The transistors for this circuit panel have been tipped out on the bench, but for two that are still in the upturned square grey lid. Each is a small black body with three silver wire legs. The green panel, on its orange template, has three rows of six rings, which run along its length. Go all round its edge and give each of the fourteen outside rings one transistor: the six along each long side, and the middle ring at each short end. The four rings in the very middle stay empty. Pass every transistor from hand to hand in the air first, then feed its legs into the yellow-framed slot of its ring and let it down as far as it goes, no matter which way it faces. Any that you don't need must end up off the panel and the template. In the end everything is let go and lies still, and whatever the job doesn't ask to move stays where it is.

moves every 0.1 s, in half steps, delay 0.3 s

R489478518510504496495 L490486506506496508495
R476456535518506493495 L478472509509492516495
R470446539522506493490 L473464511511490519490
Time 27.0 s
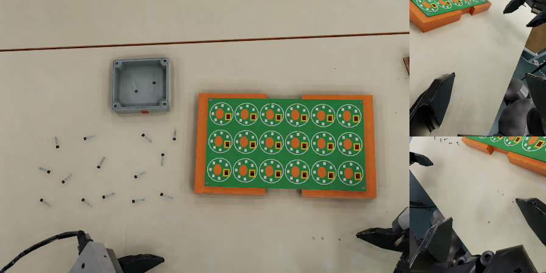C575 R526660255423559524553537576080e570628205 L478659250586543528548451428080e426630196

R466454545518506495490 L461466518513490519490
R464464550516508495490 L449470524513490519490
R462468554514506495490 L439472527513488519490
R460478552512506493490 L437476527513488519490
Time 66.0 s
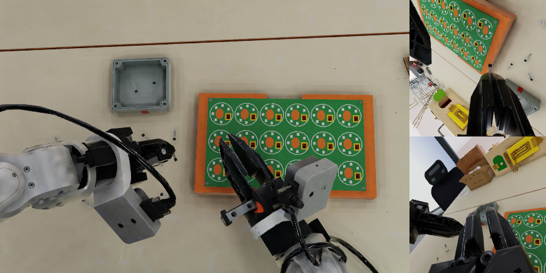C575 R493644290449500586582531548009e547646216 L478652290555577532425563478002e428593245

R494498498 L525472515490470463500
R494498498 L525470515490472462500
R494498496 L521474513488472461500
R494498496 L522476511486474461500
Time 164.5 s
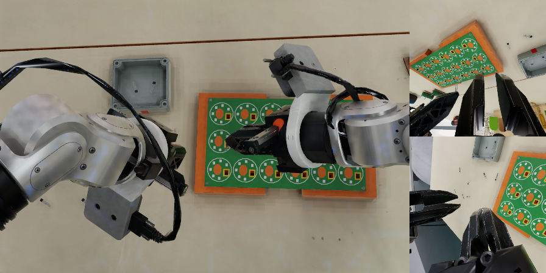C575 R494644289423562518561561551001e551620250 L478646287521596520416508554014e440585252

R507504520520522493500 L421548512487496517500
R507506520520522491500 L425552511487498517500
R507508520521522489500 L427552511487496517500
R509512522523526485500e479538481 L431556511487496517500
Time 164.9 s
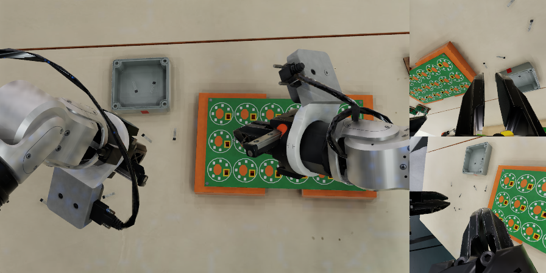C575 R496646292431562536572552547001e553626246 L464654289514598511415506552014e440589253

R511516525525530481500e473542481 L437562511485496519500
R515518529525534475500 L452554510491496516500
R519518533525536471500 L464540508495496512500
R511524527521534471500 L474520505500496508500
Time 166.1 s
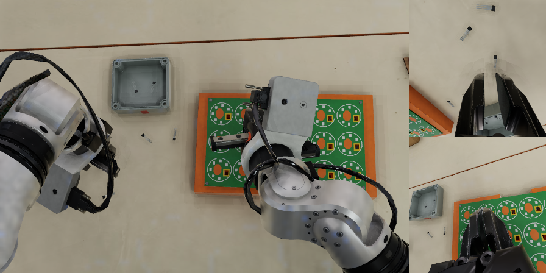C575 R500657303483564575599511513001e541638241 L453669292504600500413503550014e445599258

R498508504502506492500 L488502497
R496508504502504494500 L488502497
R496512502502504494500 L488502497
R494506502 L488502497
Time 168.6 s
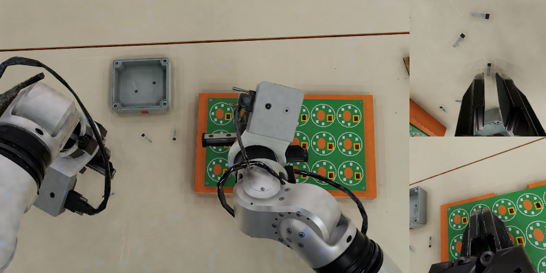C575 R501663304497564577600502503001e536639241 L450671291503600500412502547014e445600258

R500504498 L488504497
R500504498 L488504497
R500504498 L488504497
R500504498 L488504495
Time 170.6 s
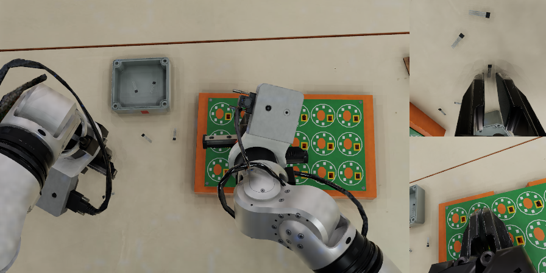C575 R501664304497564577600501503001e536639241 L451672292503600501412502547014e445601258

L496502498
L496502498
L496502498
L496502498
L498502498
L498502498
L498502496
L498502496
R502500500500500498500 L498502496498500500495
R502502498 L498502498498500500495
R502504498 L500502498498500500495
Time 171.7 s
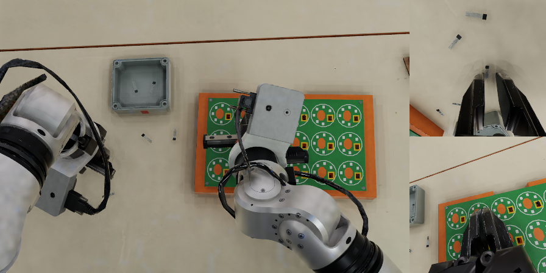C575 R501664304497564577600501503001e536639241 L450672292502600501412501547014e445601258

R500504500 L502502496498500500495
R500504502 L504502496498500500495
R500504502 L504502496
L504502496
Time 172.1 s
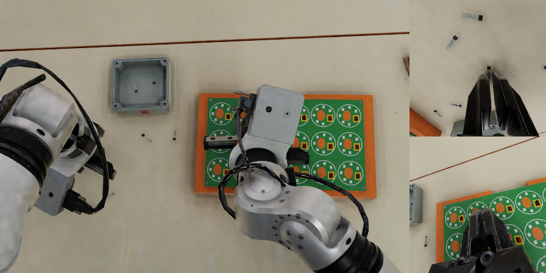C575 R501664304497564577600501503001e536639240 L449672292501600501411500546004e445601258

L504502496
L504502496498500498505
L504502494
L506502494
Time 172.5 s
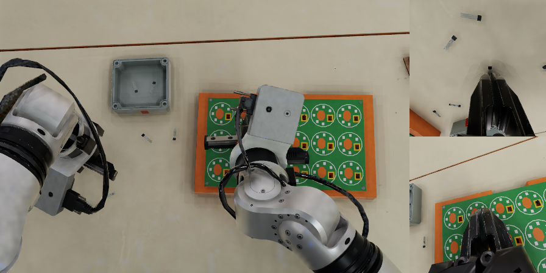C575 R501665304498564577600500503001e536639240 L449672292500600501411500546002e445601258

L504502496
L506502496
L504502496
L504502496
L504502496
L504502496
L504502496
L504502496
R500504500 L508482496502490492500
R500508500 L512462497505480486500
R500510500 L520456501509470478500
R500512498 L530456507511466474500
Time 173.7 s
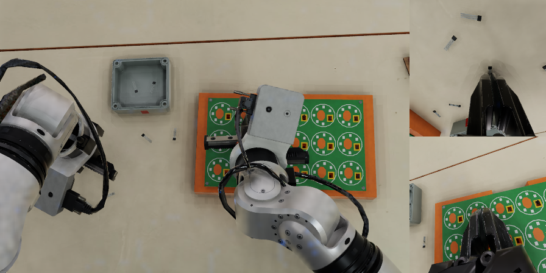C575 R501665304497564577600500503001e536639240 L448672291501600501410501544002e444600257

R500508498 L534460508511464472500
R500506500 L540460508509464470500
R500504500500500500508 L544460508509464468500
R500502500500500500508 L546460510509466468500
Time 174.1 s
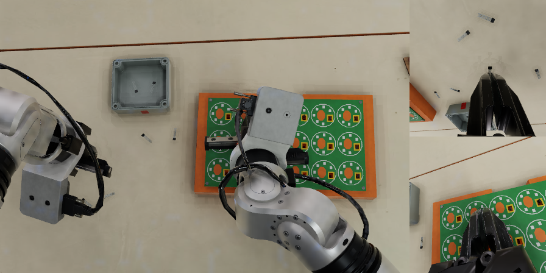C575 R501667304498564577600500503001e536639240 L449667291510599506404508527002e438597254

R500500500500500500506 L548462510508466466500
L550462510508464466500
R498476494506494506500 L550464510506464464500
R499452488511488515500 L554462510504464464500
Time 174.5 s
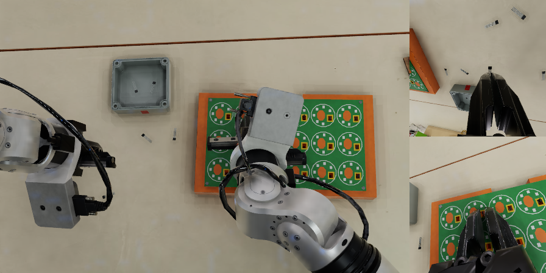C575 R501667304498564577600500503007e537639240 L453662291522597513403522506002e433596250

R489436475519482523500 L554462510504466464500
R483436469523478527500 L553462512502466462500
R478440463527478527500 L553464512502466462500
R478440461529480527500 L553464512500466462500
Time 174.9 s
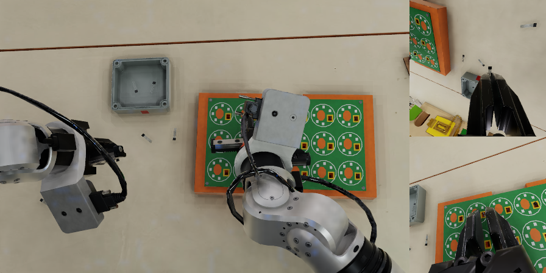C575 R502663303492560580600504506008e539640238 L459658291535591520409538485002e429595246

R476444459531480527500 L552462512500466462500
R478450459531480525500 L552464512498468460500
R476454463531480525500 L550464510496470460500
R475458467531482525500 L550464510496470460500
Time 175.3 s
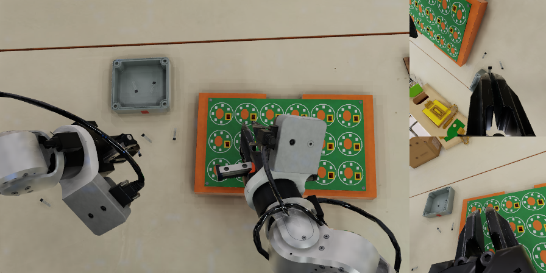C575 R499654296474546585596518520008e546642231 L466654291547584527423554467002e426596243

R477466475533484525500 L548464512496470458500
R479470483533484525500 L548466512494470458500
R482480493529486521500 L546468512494474458500
R486488501525490517500 L544468512494474458500e496520498
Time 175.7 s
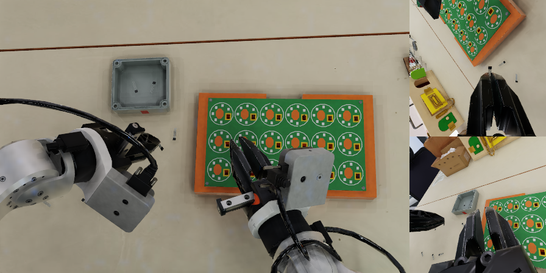C575 R494646289457523587589528536008e550644223 L474651292559573535447568449002e425597242

R490496504517494513500 L542470510492476458500e496524498
R494500504514496509500 L542466512492478458500
R498502502506498504500 L531464513497486470500
L528470509497488470500
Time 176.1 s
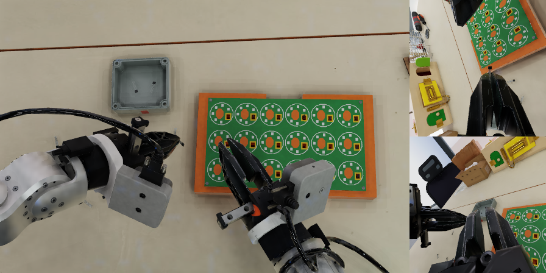C575 R492643289450503586583531547008e550645219 L480651292568561541473572436002e425600242

L526474507495488470500
L524476507495488472500
L524472507493488468500
L524474507492488464500
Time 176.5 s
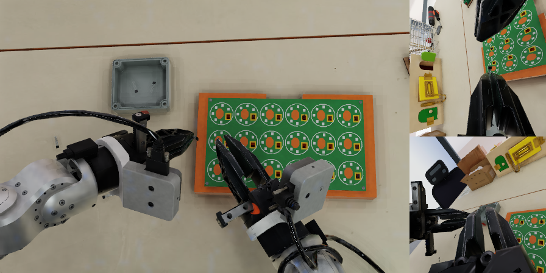C575 R492643290449500586582531549008e549645219 L484649293573552545491572431002e424603242

L522476505495492468500
L518474509497492472500
L516474509495492472500
L514476509495492474500
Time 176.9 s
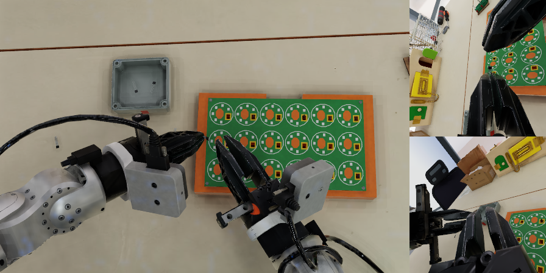C575 R492644290449500586582531549008e549645219 L486649293577543547508567426002e425606242

L512476509497494478500
L510476506501496486500
L508478506502498490500
L506480504504500494500
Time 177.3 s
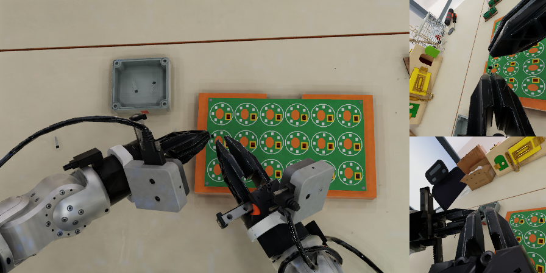C575 R492644290449500586582531549008e549645219 L488648293580535549519562424002e425608242

L506480504504500494500
L506480506504500494500
L506480506504500494500
L506480506504500494500
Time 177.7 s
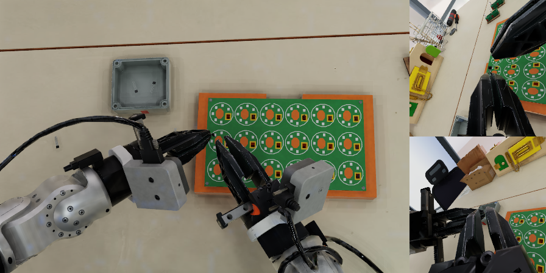C575 R492644290449500586582531549008e549645219 L488648293580534549521561423002e425608242

L508480504504500496500
L508480504504500496500
L508480504504500496500
L506480504504500494500
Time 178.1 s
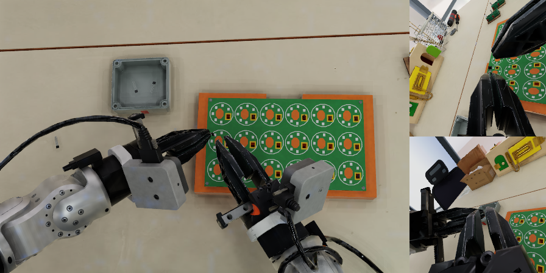C575 R492644290449500586582531549008e549645219 L488648293580534549521561424002e425608242

L506480504504500494500
L506480504504500494500
L506480506504500496500
L506480506504500496500
R498500504500498504500 L508472508504500496500
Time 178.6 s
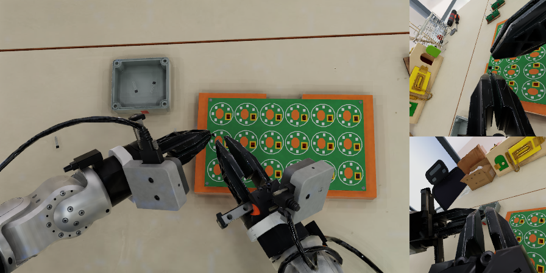C575 R492644290449500586582531549008e549645219 L488648293580534549521561424002e425608242

R496498508498498504500 L510466510504500496500
R497500512496500504500 L512462511504500496500
R500500510 L510468508504500496500
R502504506 L506474506504500494500
R502504504 L504484504504500494500
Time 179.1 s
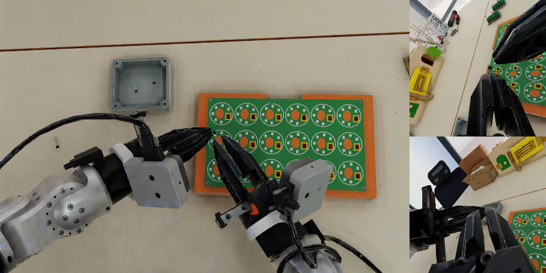C575 R491643290448499585580533549008e549645219 L488647294580534549521561424002e425608242

R502502504 L502490502504500494500
R502502504 L500494502504500496500
R502502504 L502494500506502496500
R502502504 L504490500504502496500
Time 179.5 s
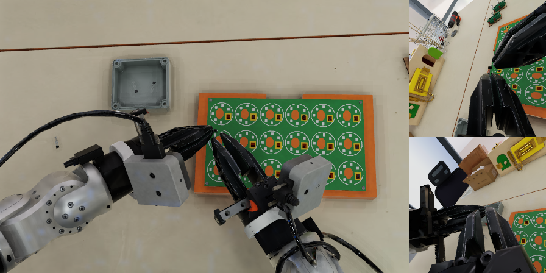C575 R490643290448499585580534549008e548645219 L488646294580534550522560423002e425608242

R502502504 L506488500
R502502504 L506484502
R502502504 L506484502
L506484502
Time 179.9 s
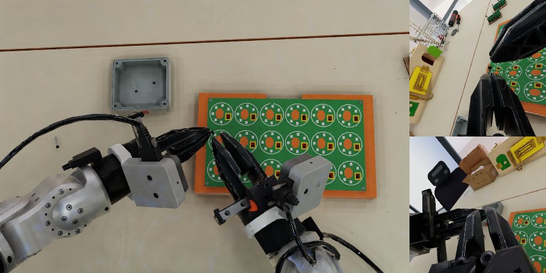C575 R490643290448500585580534549008e548645220 L488647294580533550522561424002e425608242

L506484502
L506484502
L506486502
L504488502
L502492502
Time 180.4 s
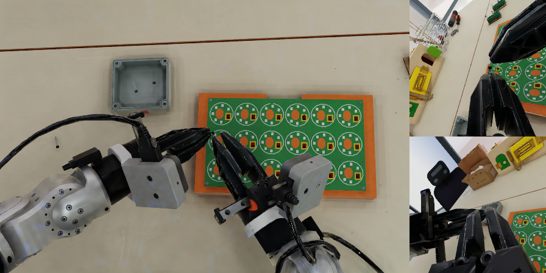C575 R491643291448500586580534549008e548645220 L488647294581533549522561424002e425608242

L502494502
L502494502
L502494502
L502494502
L502494502
L502496502
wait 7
R498500502502500498500
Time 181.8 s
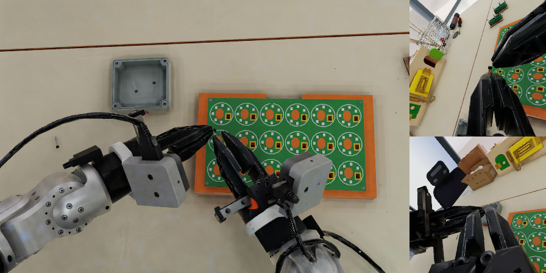C575 R491643291448500586581534549008e548645220 L489646294581531550523561424002e425608242

R496500506504500496500
R494500510
R494500510
R496500506
R500500500
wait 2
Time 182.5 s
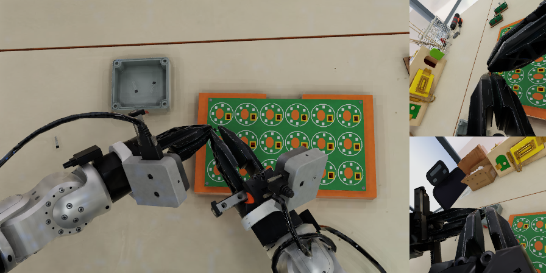C575 R490643293448500586581533549008e547645221 L489646294581531550523561424002e425608242

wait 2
R498496498
R498496498
R500500500
hold
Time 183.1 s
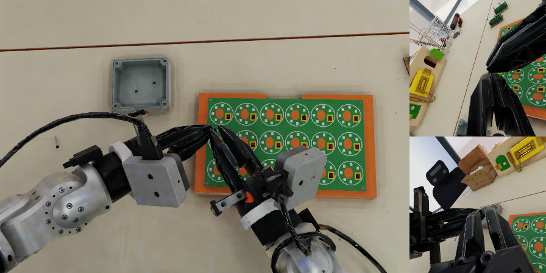C575 R490643293448499586581532549008e547645222 L489646294581531550523561424002e425608242

R502504500500500498495
R502504500500500498495
hold
hold
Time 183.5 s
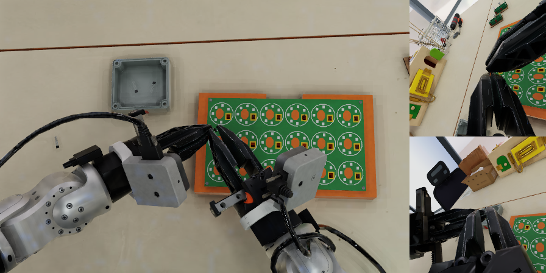C575 R490643293448499586581532549003e547645221 L489646294581531550523561424002e425608242

hold
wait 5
L500500500500500500514
L500498500502500500513
L500498498502500500508
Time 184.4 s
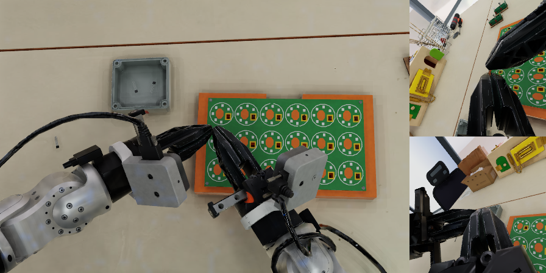C575 R490643293448499586581532549001e547645221 L489646294581531550522561424002e425608242

R504500504
R504500504
R504500502
R508502498486508491500 L484500493495502516500
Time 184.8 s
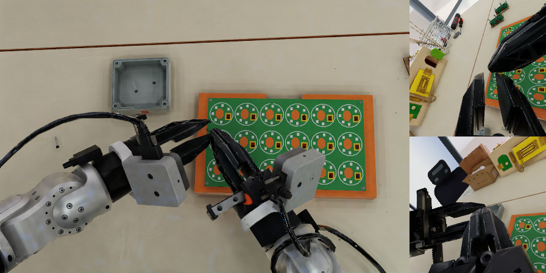C575 R489643292447499585581532550001e547645221 L489645294581531550523562425014e425608242

R512504495475512481500 L470500489489506532500
R510506500469512477500 L453508480484508541500
R510510508469514475500 L443520473480508541500
R509522520467516473500 L431526469480510539500
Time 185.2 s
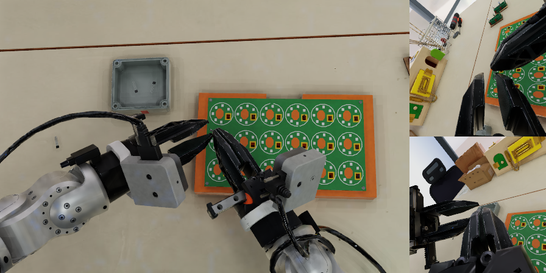C575 R491644292451508587584530544001e547645223 L486644294579538548516563424014e424605241

R507526526467516473500 L425526469480510539500
R507522520477510481500 L447520478487508527500
R509528522479512483500 L447522480487508525500
R509530528477514481500 L435526477485510527500
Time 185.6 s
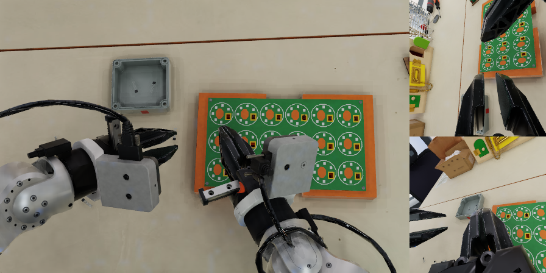C575 R491647295462531587592523532001e546643229 L475646289570560539497557418014e422599237

R505524528481512483500 L435522481487506525500
R507530526479512481500 L433526481487508525500
R507534526477514479500 L427530479487510527500
R503528524479514481500 L431526481487508525500
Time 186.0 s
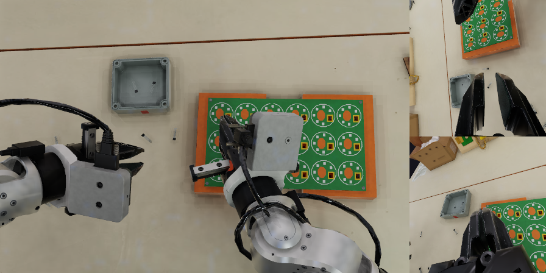C575 R492651299471545584596516524001e540641236 L465648286561573530484549415014e420596234

R505528518483512483500 L431530479485508527500
R505526514485512483500 L427534477485510529500
R503518512489510487500 L435530481487510525500
R502516508492508492500 L435536481485512525500
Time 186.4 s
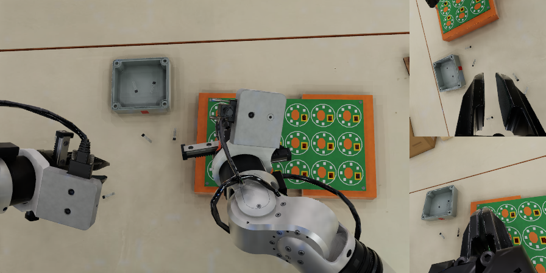C575 R492657303484558580599507515001e535639241 L455652282551583521471540413014e420596232

R504514508494504496500 L431542479481512529500
R500506506 L443534481483508523500
R498498506 L449534484483508523500
R498494506 L455536482483508523500e503522512
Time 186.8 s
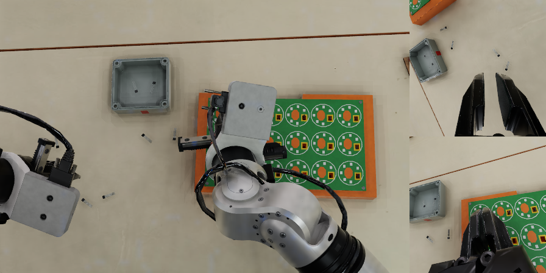C575 R493661304491564577599502510001e532638242 L445656280540591512460530413014e420596233

R498492506 L457536484483508523500e503522512
R498492506 L468518495491504516500
R498492506 L476512501493504514500
R498490506 L478518495491504514500
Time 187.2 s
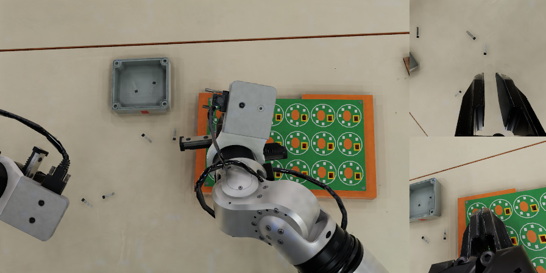C575 R493662304492565576599501510001e532638242 L437663276526596499451512414014e421599236

R498490506 L482520493491504514500
R498490506 L482518493491502512500
R498490506 L482518493494500510500
R498490506 L484518493496500506500
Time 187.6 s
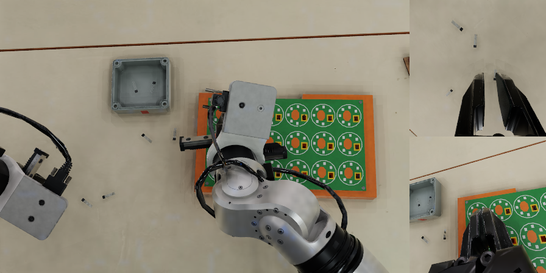C575 R493663304492565576599501510001e532638243 L435665277520598495446507416014e422601238

R498490506 L486520493496500506500
R498494504 L488520491494500504500
R498496502 L488514493496498504500
L490508494
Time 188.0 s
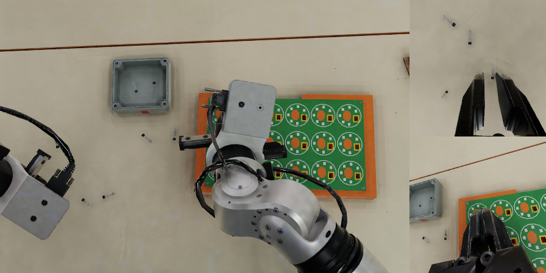C575 R493662304491564576599501510001e532637243 L433668277516598493445503417014e423602240

L492506492
L490506492
L490506494
L490506494
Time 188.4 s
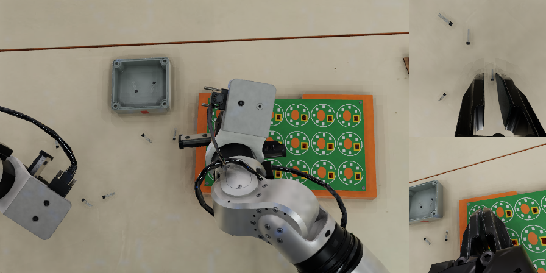C575 R493662304491564576599501510001e532637243 L433669277516598493444503417014e423603240

L490506494
L490506494
L490506494
L490506492
L492506492
L492506492
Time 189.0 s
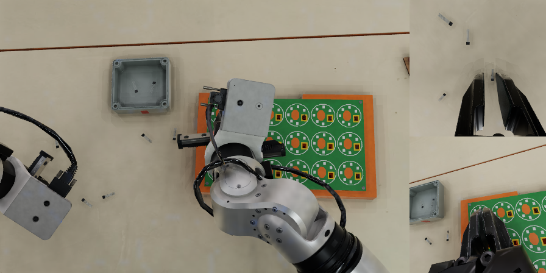C575 R493661305491564576599502510001e531637243 L433669277516598493444503417014e423603240

L490506492
L490506494
R500504500 L488512489
R500506500500500498500 L485518487
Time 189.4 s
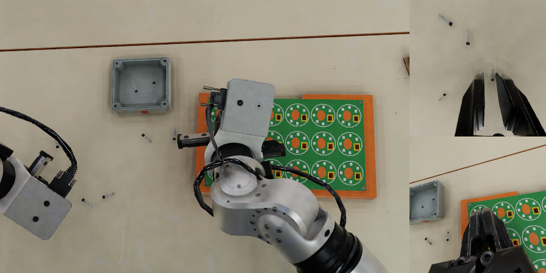C575 R493661305491564576599502510001e531637243 L433669277516598493444503417014e423603240

R500508500 L485520487
R502506500 L484516489
R500506500 L490514492
R502508498 L490514492
R502508498 L492516492
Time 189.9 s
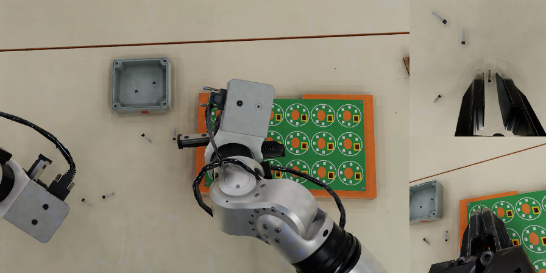C575 R493662305492564576600501510001e531637243 L432670276516598493445503417014e423604240

R502506498 L490518492
R502506498 L490514492
R502506498 L490510492
R502506498 L490508492
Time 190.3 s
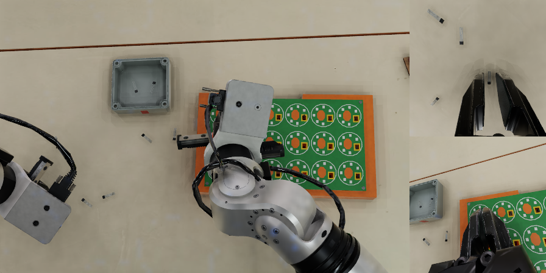C575 R493662305492564577599501510001e531637243 L432672276516598493445503417014e424605240

R502506498 L490508492
R502504498 L490508492
L490508492
L490508492
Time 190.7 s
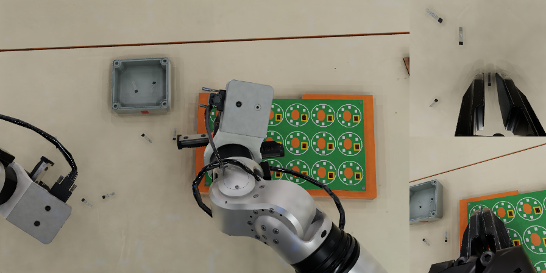C575 R493663305492564577600501510001e531637243 L432672276516598493445503417014e424605240

L492508492
L492508492
L492508492
L490508492
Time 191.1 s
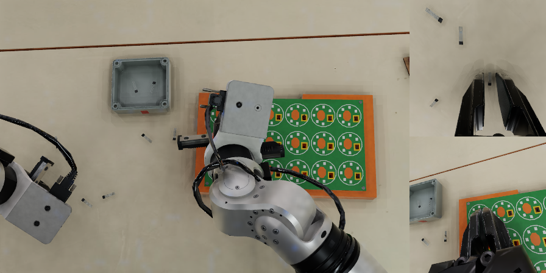C575 R493663305492564577600501510001e531638243 L432672276516598493444503417014e424605240

L492508490
L492506492
R500502500 L492506492496498502495
R500504498 L492506492496498502495
R500506498 L492506494496498502495
R498506500 L494506494498498502495
R498506502 L496506494498498502495
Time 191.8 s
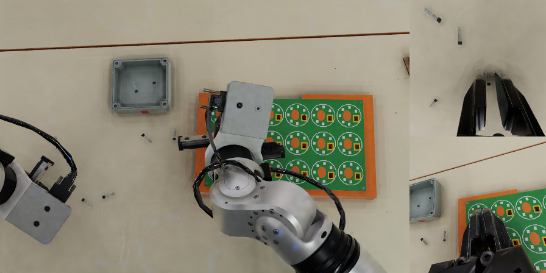C575 R493663304492564576600500510001e531638243 L432672276516598493444503417010e424605240

R500508502 L498506494
R500504500 L496506494
L496506494
L494506494498498500505
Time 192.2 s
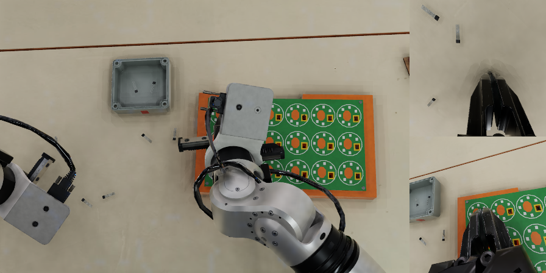C575 R493664304492564576599500510001e531638242 L431672276515599492445502417002e424605240

L496506494
L496506494
L496506494
L496506494
L496506494
L496506494
L496506494
L496506494
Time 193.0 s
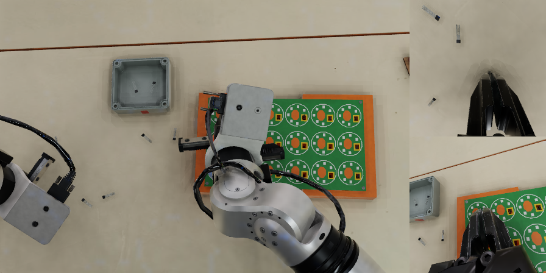C575 R493664304492564576600500510001e531638242 L431672276515599493445503417002e424605240

L496506494
L496506494
R500506500 L500492494504510498500
R500512500 L502478494510524496500
R500514500 L510470494516536495500
R504512502 L514466503520538493500
